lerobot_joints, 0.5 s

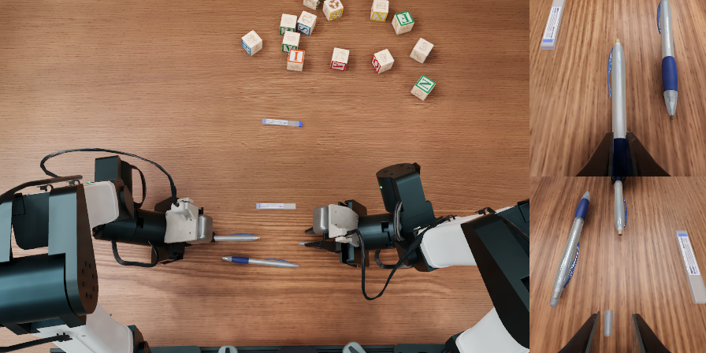R joints 21 102 22 21 -53 -53, 209 -34 24, 3 85 -53, 100 -3 1, 21. L joints 6 105 36 -32 51 103, 214 146 15, -1 -79 -61, -100 1 2, 10. Camera 30 54 898, 32 -1 -95, -1 -100 0
{"right_j1.pos": 20.7, "right_j2.pos": 101.7, "right_j3.pos": 22.3, "right_j4.pos": 21.4, "right_j5.pos": -52.7, "right_j6.pos": -53.0, "right_grip.pos": 23, "left_j1.pos": 6.5, "left_j2.pos": 104.9, "left_j3.pos": 36.2, "left_j4.pos": -32.4, "left_j5.pos": 51.5, "left_j6.pos": 103.1, "left_grip.pos": 11}

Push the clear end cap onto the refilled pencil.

{"right_j1.pos": 21.7, "right_j2.pos": 103.5, "right_j3.pos": 22.6, "right_j4.pos": 21.7, "right_j5.pos": -51.2, "right_j6.pos": -51.5, "right_grip.pos": 23, "left_j1.pos": 6.5, "left_j2.pos": 104.9, "left_j3.pos": 36.2, "left_j4.pos": -32.4, "left_j5.pos": 51.5, "left_j6.pos": 103.1, "left_grip.pos": 7}
